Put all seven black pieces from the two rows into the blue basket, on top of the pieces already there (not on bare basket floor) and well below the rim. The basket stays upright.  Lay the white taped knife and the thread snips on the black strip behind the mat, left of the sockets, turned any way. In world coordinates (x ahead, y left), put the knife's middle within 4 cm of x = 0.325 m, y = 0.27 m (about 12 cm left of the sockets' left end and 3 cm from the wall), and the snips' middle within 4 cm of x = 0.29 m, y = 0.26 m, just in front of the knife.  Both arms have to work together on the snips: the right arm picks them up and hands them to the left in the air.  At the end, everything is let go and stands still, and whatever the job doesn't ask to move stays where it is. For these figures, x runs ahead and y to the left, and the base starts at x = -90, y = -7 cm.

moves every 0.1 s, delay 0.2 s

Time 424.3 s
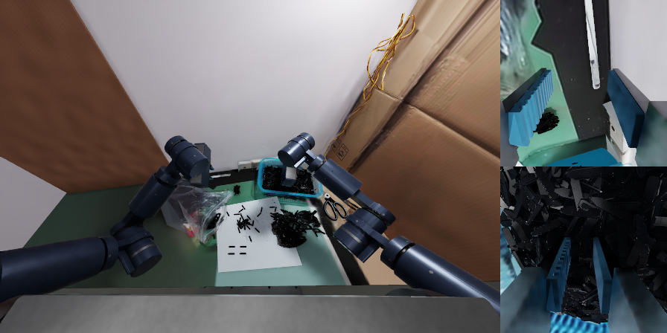C553 R540667362495597523480522404016e580605286 L455654358509593537502463593040e414618282 E500551

hold
R493479488497498499500
R486460476495496498500
R481457471495496498500
R480460467494496498500
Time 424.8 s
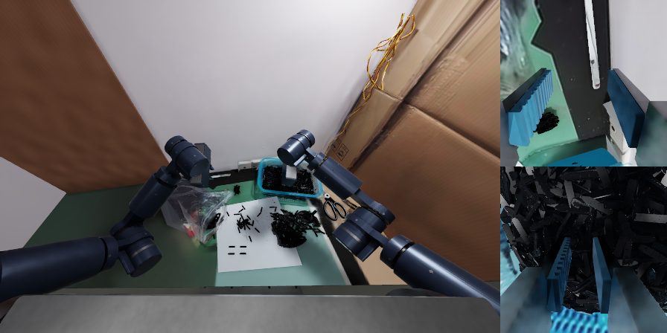C553 R538662359496598520483519403016e578603286 L455654358509593537502463593040e414618282 E500551

R488478480497497499500
R497495496
hold
hold
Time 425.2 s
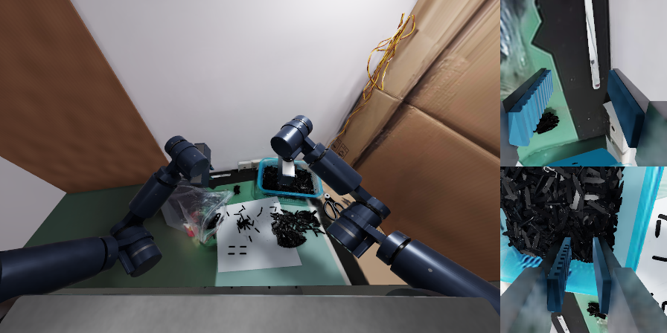C553 R531648349497599515488514402016e574599288 L455654358509593537502463593040e414618282 E500551

hold
R496500498e499499500
R485503491e496500498
R472507480500499500500e493502495
R461512468500498501500e491503493
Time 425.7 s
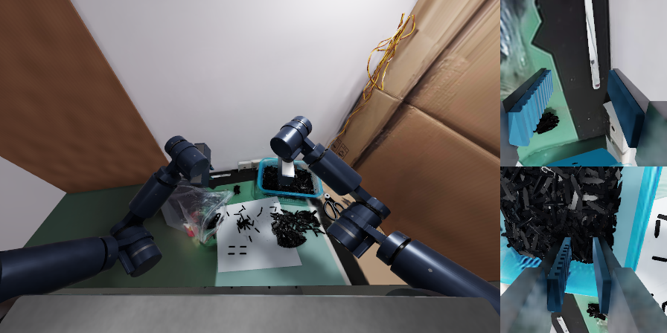C553 R530649348497599515488514402016e573599287 L455654358509593537502463593040e414618282 E500551

R454517457499497501500e489504490
R452521445497496500500e485504489
R453525435496496499500e484504488
R459528428495496499500e485504487
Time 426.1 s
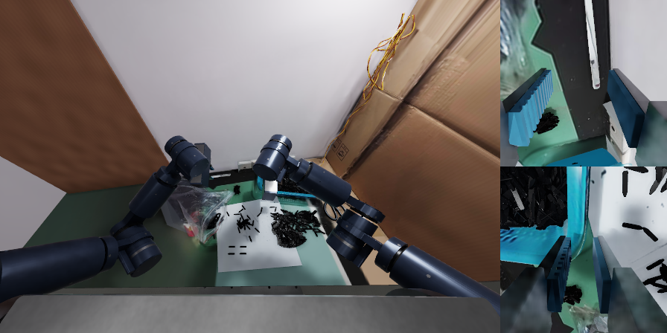C553 R513655334496599514490513401016e569601284 L455654358509593537502463593040e414618282 E500551

R467529425494496498500e486505486
R476527429494497497500e486504487
R484523437495497497500e488503489
R492518451496498497500e492503491
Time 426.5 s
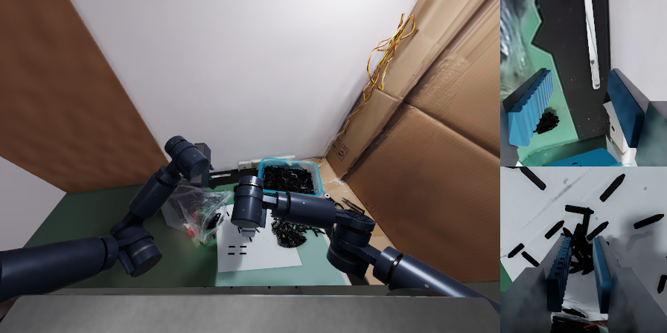C553 R495667303498600506495506400016e563603279 L455654358509593537502463593040e414618282 E500551

R497511472497499498500e496502495
R499504490e499501498
hold
hold
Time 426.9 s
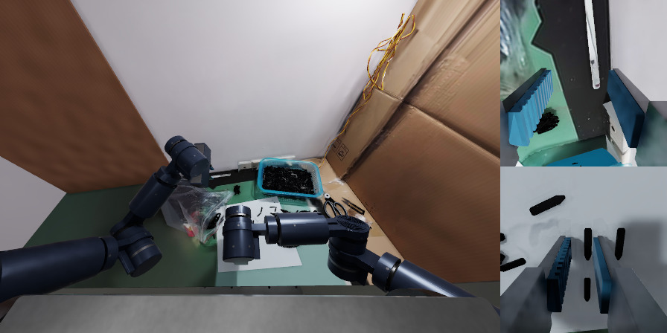C553 R491674286501600500497500400016e559603276 L455654358509593537502463593040e414618282 E500551

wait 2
R500501498
R499503497
R499505498
R500506499
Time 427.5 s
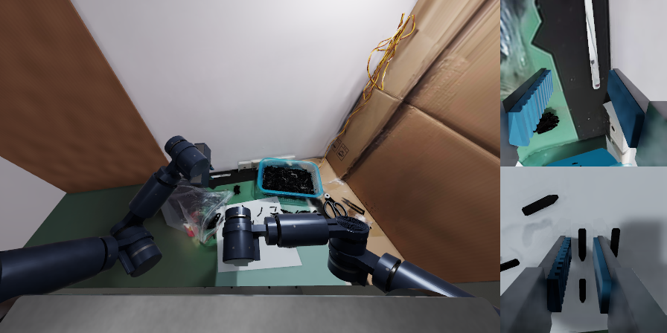C553 R491674285501600500498500400016e559604275 L455654358509593537502463593040e414618282 E500551

R500505500
R500504500e502496505
R500502500e502496506
hold
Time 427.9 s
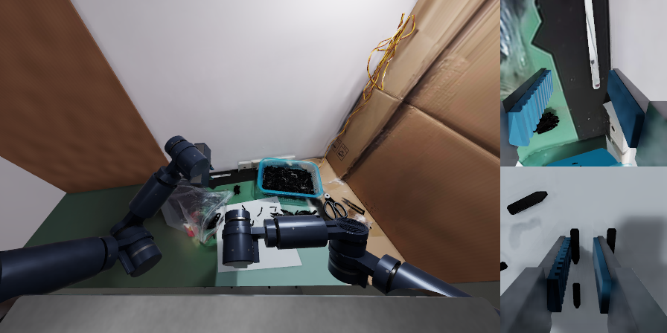C553 R490677284501600500498500400016e559604275 L455654358509593537502463593040e414618282 E500551

R500500501500500500484
R500500500500500500484
hold
hold
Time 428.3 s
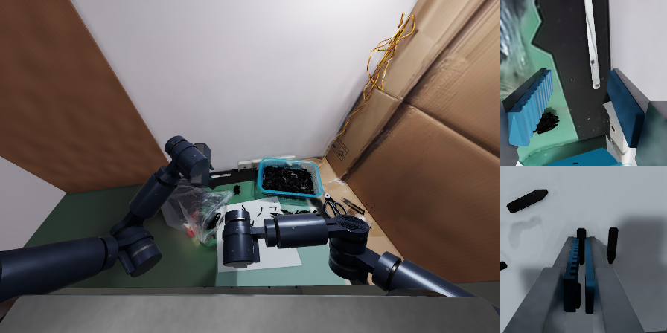C553 R490677284500600500498500400005e559603276 L455654358509593537502463593040e414618282 E500551

hold
R509483514502501501496
R518465529504502501496
R523465538504503501496
R524470540503503501496
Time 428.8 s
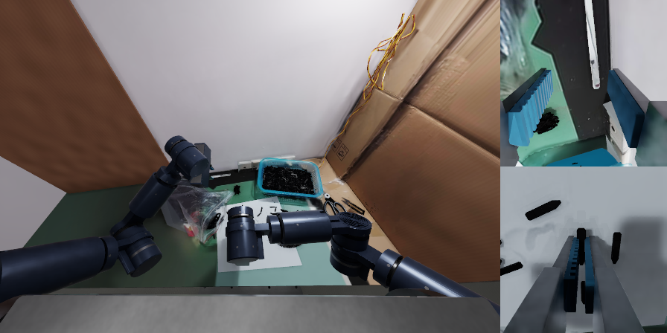C553 R493672288500600501497501400005e562602279 L455654358509593537502463593040e414618282 E500551

R526471542504502501496
R526470542504502501496
R525470541504503501496
R525470541504503502496e516496509
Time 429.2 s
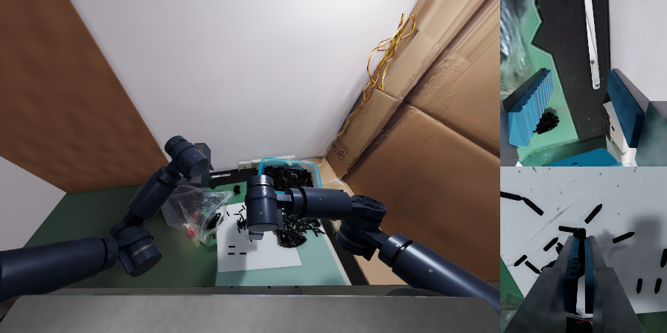C553 R504658305498600508492507401004e572597287 L455654358509593537502463593040e414618282 E500551

R525471541503502502496e514498506
R525471541503503501496
R514483523502502500496
R504496505
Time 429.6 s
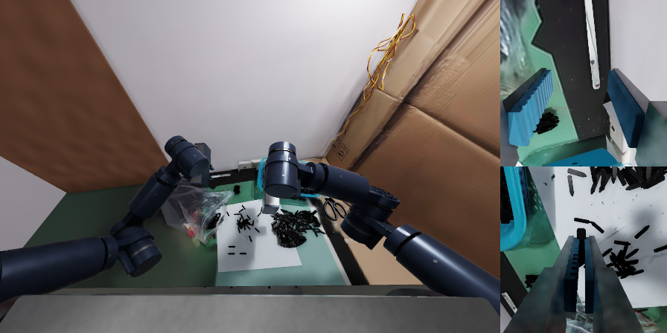C553 R515645322496599512489512401004e579594292 L455654358509593537502463593040e414618282 E500551

hold
hold
R499503509501501502496e501504498
R501511532503502505496e503513494
R511524555504504507496e504521490
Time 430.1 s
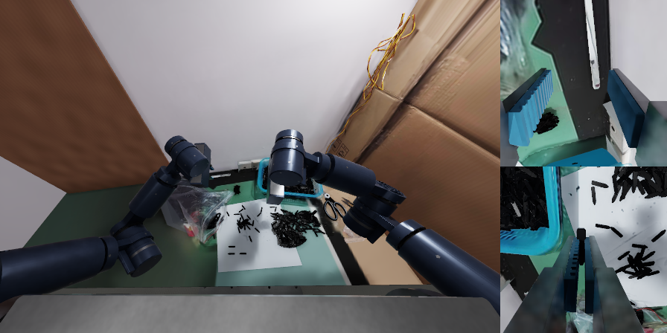C553 R518642327496599514487514402004e581593293 L455654358509593537502463593040e414618282 E500551

R528539564505505505496e506527486
R544550558505504500496e505528484
R548551541503503496496e503523485
R534536521501502496496e502514490
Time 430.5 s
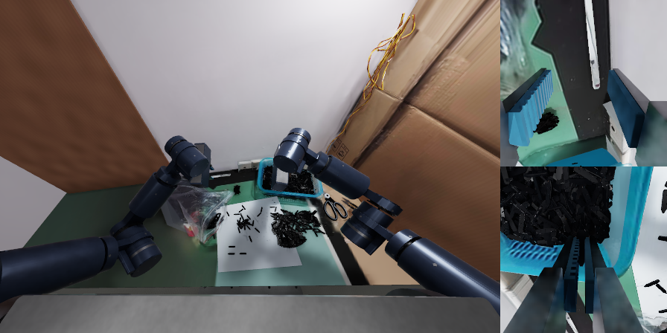C553 R530658353491597522482520404005e583602288 L455654358509593537502463593040e414618282 E500551

R513514506e501506496
R503502501
hold
hold
